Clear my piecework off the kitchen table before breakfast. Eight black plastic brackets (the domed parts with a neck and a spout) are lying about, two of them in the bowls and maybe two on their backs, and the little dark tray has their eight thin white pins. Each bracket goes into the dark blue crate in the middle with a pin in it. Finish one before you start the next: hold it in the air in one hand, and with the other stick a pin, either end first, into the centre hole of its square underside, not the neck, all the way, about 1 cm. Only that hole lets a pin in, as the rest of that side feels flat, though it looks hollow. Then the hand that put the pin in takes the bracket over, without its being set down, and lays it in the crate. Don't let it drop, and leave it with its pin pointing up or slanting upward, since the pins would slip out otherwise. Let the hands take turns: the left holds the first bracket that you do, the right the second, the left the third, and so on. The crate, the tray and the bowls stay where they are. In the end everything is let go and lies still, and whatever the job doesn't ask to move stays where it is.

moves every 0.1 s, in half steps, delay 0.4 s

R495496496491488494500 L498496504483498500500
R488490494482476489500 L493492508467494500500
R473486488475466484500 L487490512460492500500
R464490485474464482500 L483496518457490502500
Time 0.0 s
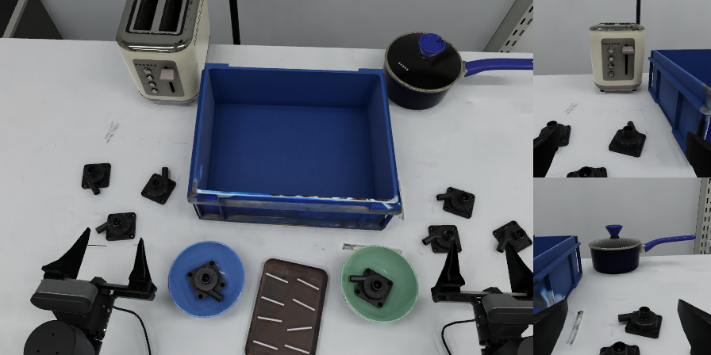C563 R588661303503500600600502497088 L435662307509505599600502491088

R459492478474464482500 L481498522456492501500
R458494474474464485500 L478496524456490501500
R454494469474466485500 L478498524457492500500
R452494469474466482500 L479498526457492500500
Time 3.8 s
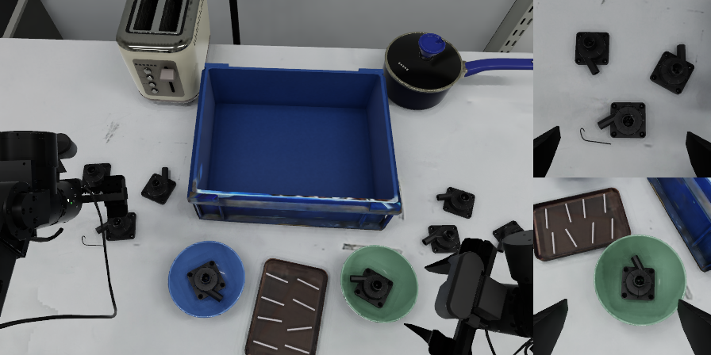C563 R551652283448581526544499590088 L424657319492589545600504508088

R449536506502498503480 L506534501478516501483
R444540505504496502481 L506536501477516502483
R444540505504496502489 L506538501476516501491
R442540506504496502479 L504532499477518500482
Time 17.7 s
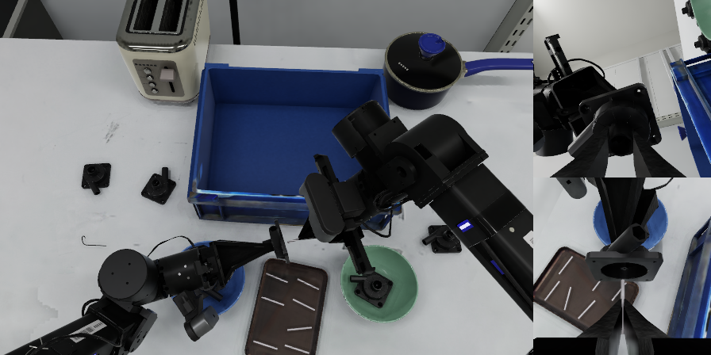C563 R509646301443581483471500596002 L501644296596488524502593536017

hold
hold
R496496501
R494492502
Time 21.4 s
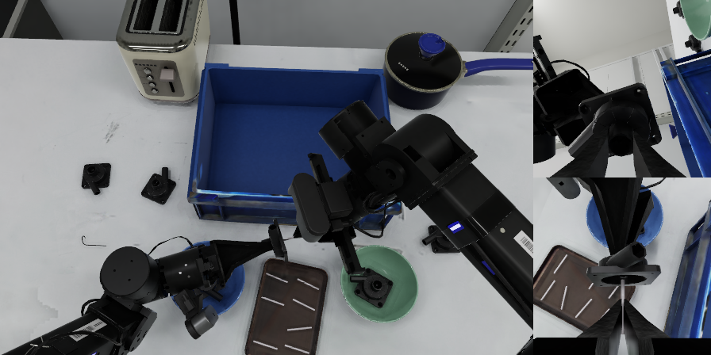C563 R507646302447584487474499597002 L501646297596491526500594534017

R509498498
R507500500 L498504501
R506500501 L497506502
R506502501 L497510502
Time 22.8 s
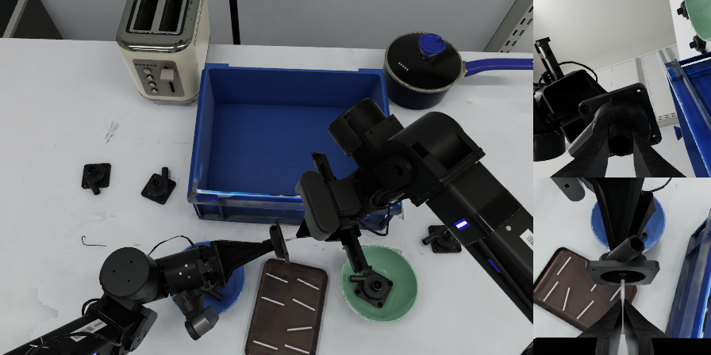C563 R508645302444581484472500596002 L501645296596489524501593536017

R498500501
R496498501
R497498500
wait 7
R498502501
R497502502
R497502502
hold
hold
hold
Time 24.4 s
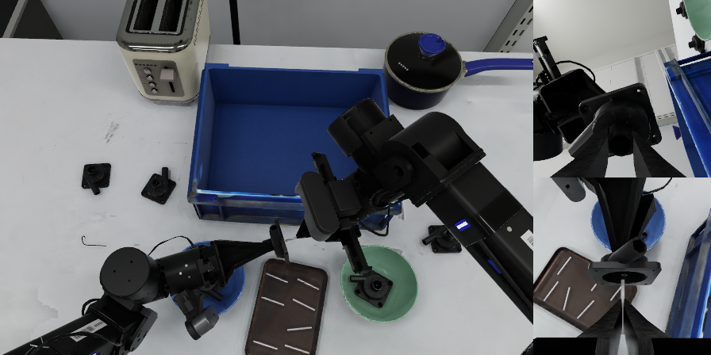C563 R508645302444582484472499596002 L501645296596490525501594535017

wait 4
R494500499
R490498497
R488500497
R486500495
R482500493
R480498493496498505499 L500496500
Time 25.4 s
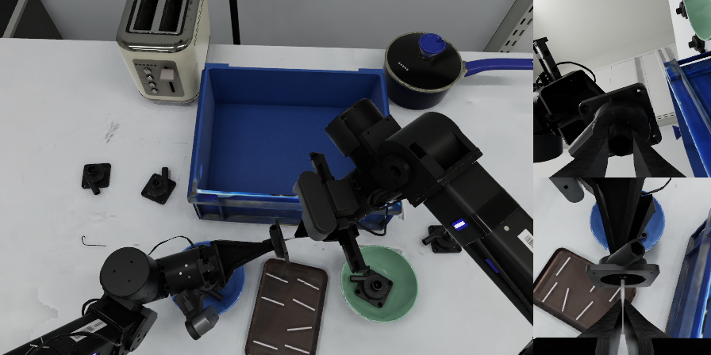C563 R507645302445582485472499596002 L501645297596490525501594535017

R481496492498496507499 L502494499
R481496492498496507499 L500494497
R483496490498496507499 L500494497
R483494490496496508499 L502496499
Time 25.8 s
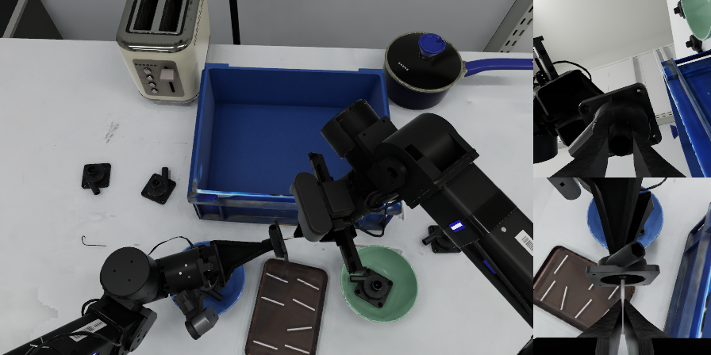C563 R507646302447583486474499596002 L501646297596490526500594534017

R483494490496496508499 L502494499
R483494490496494508499 L502494499
R483494490496496508499 L502496499
R483494490496496508499 L502496499
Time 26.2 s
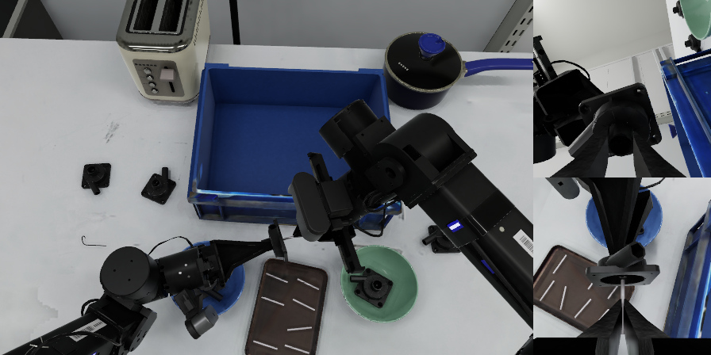C563 R507646302447584486474499597002 L501646297596491526500594534017

R484494492497496510499 L500494497
R484494492497496510499 L500494497
R483494490496496508499 L502496499
R484494492496496508499 L502496499
R484494492496496508499 L502496499
R490496493496496508499 L502496499
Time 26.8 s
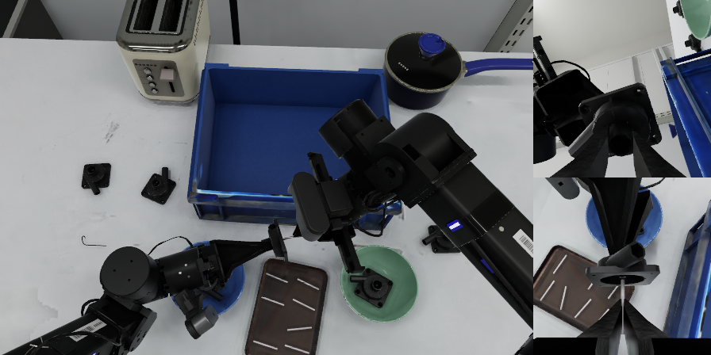C563 R507646302447584486474499597002 L501646297596491526500594534017

R495494494496496508499 L500496497
R500494497496496508499 L500496497
R503494498498496507499
R506496498
R510498500
R508500501
R508500501 L498504501
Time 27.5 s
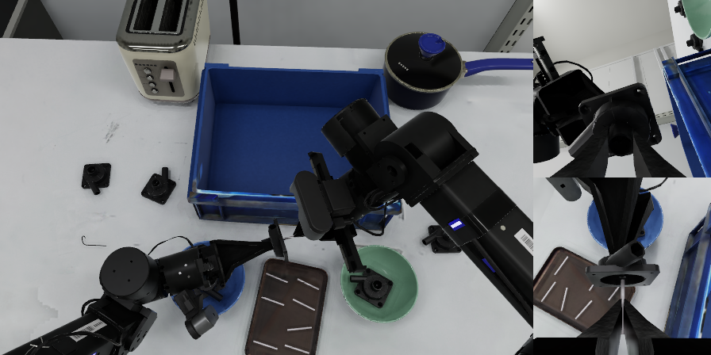C563 R507646302446583485473500596002 L501645297596490526500594535017

R508500501 L498504501
R508500501 L498504501
R508502501 L498504501
R508500501 L498504501
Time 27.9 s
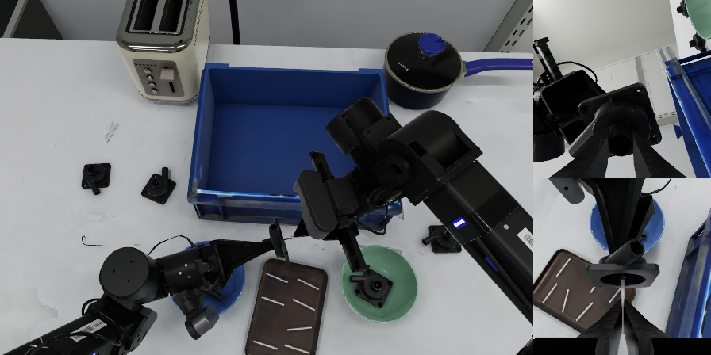C563 R507645302444581484472500596002 L501645297596489525501593536017

R508502504 L500504503
R507502502 L498504504
R506502501 L498504504
R506502501 L500502503
R506502501
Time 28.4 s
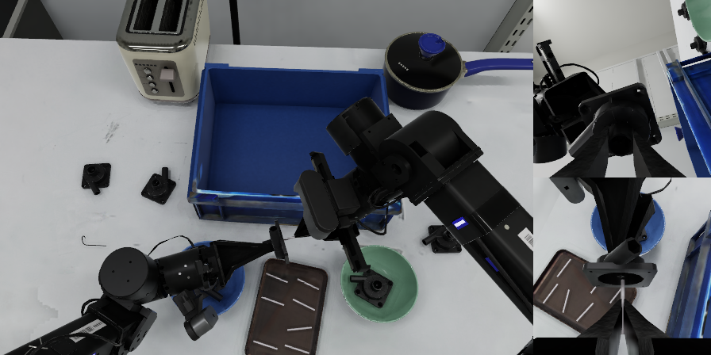C563 R507645302444581484472500596002 L501644296597489524502593536017

hold
hold
hold
hold
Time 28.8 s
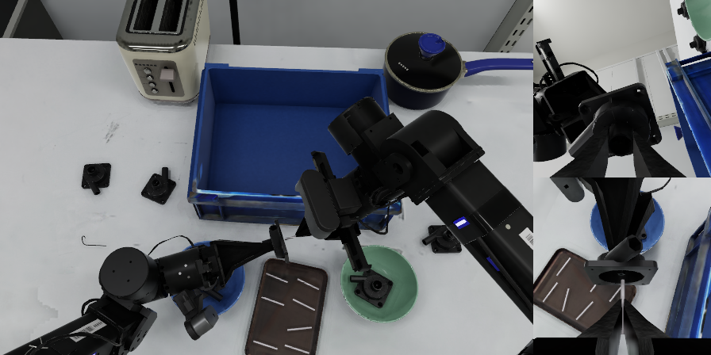C563 R508645302444581484472500596002 L501645296596489524501593536017

R497498500
R497496500
R494496499
R494498499
R496500501
hold
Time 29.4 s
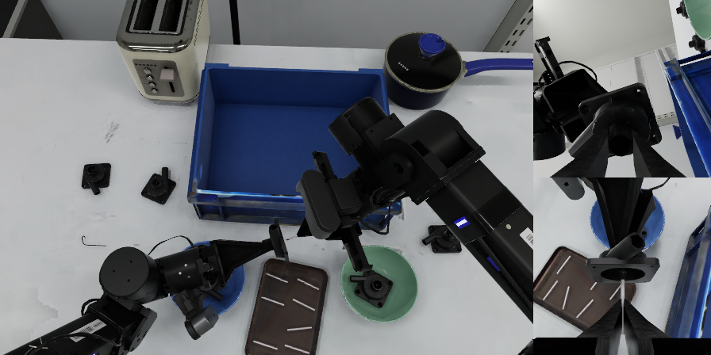C563 R508645302444582484472500596002 L501645297596490525501594535017

hold
hold
hold
hold
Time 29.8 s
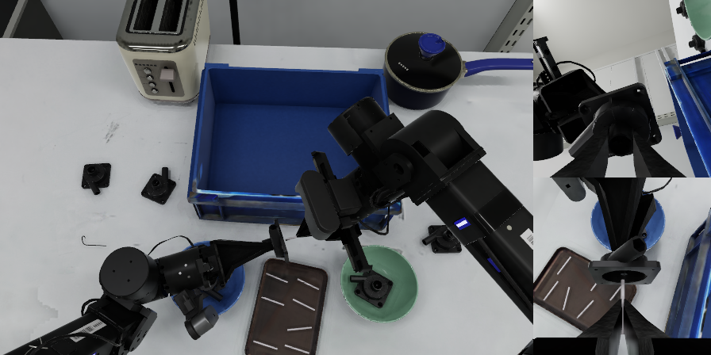C563 R508645302444582484472499596002 L501645297596490525501594535017

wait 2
R493500498
R489500496
R486500495
R483500498
R480500497
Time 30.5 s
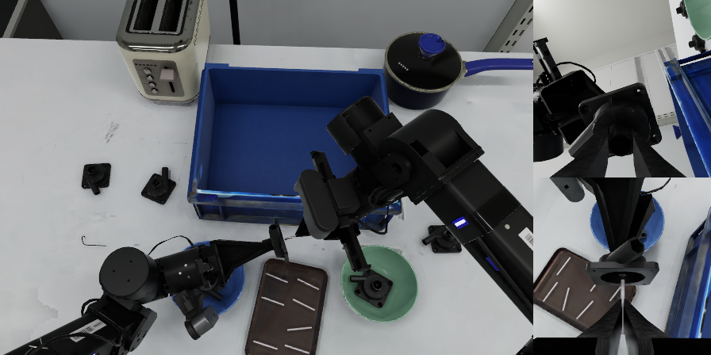C563 R507645302444582484472500596002 L501645297596490525501594535017

R478498494499498506499
R480496493498496507499 L502496499
R480494493499496508499 L502494499
R480494490497496510499 L502494499
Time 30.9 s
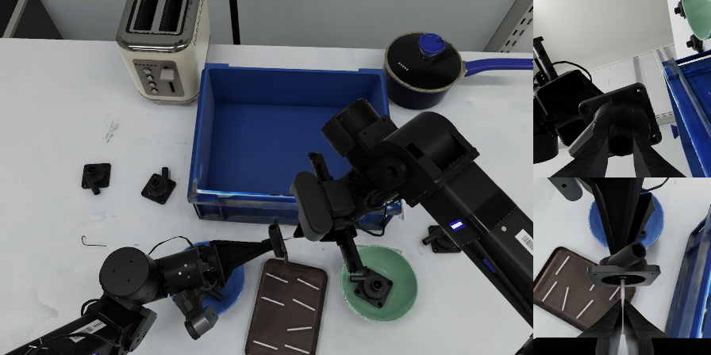C563 R507645302446583485473500596002 L501645297596490526500594534017

R480494490497496510499 L500494497
R480494490497494510499 L500494497
R481494492497494510499 L502496499
R481494492497494510499 L503496498
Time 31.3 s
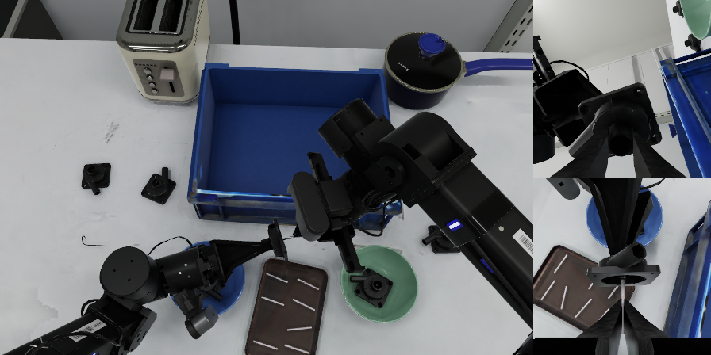C563 R507646302447584486474499597002 L501646297596491526500594534017

R481494492496496508499 L502494496
R481494492496496508499 L500496497
R481494492496496508499 L503498498
R483496490497496510499 L503498498
R483496490497496510499 L502496496
R481494492497494510499 L502494496
R481494492496494508499 L502496499
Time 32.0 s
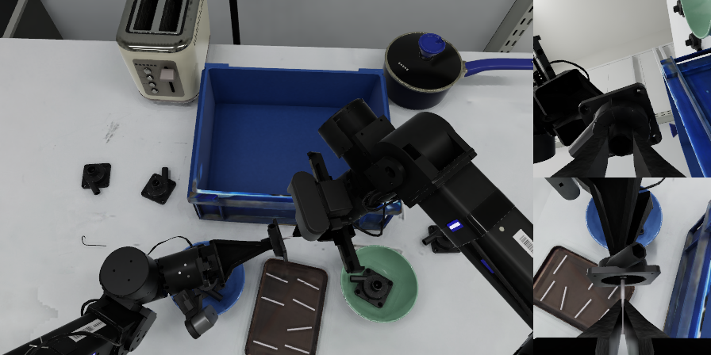C563 R507646302447584487474499597002 L501646297596490526500594534017

R481494492496496508499 L502496499
R481494492496496508499 L503496498
R483494490496496508499 L502494496
R490494493496494508499 L502494496
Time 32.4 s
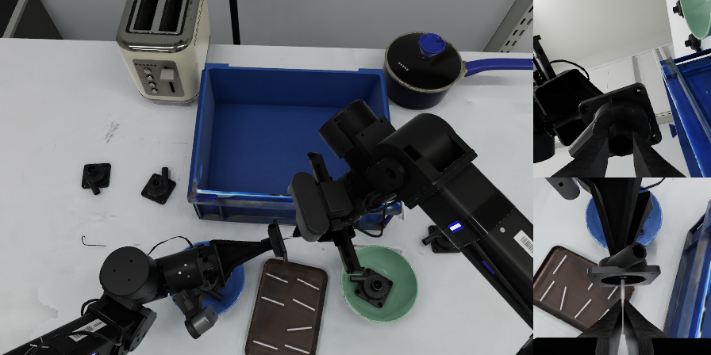C563 R507646302447584487474499597002 L501646297596491526500594534017

R494494495497494510499 L503496498
R499494496496496508499 L503498498
R503494498498498507499
R507494500498498504499
R508496501
R508498501
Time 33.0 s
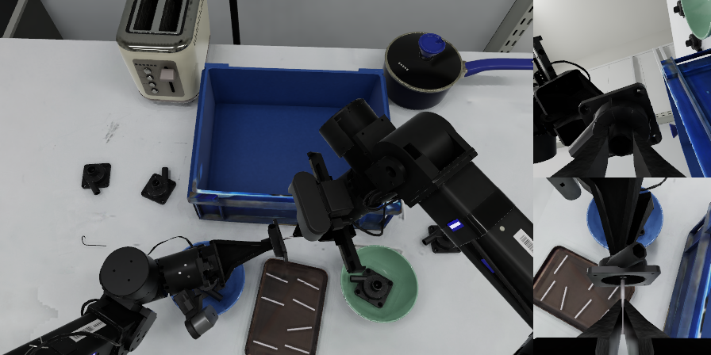C563 R507646302446583486473499596002 L501646297596490526500594534017

R507500502 L498504501
R507500502 L498504501
R507500502 L498504501
R507500502 L498506501
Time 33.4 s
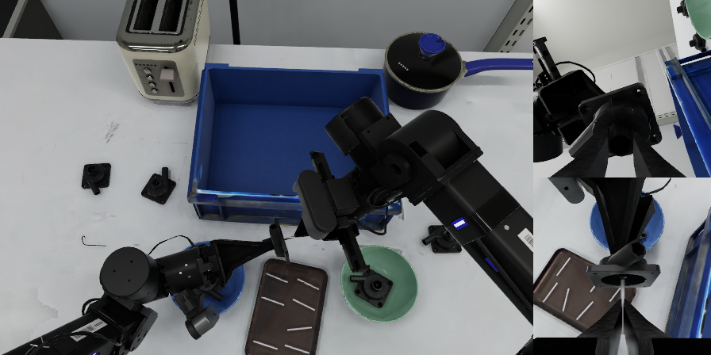C563 R507645302444582484472500596002 L501645297596489525501593536017

R507502502 L498504501
R507502502 L498504501
R507502502 L498504501
R507502502 L498504504
R506502501 L498504504
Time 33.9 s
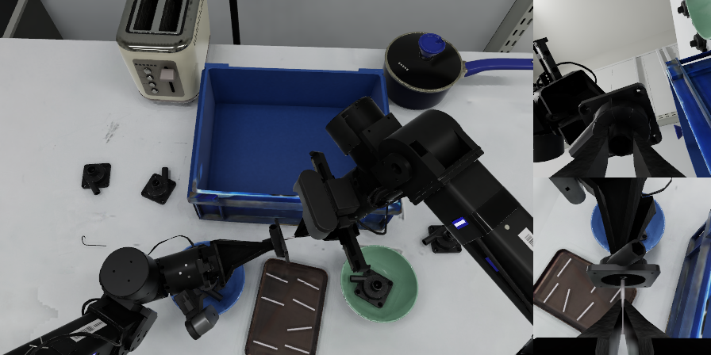C563 R507645302444581484472500596002 L501644296596489525501593536017

R506502501 L500504503
hold
hold
hold
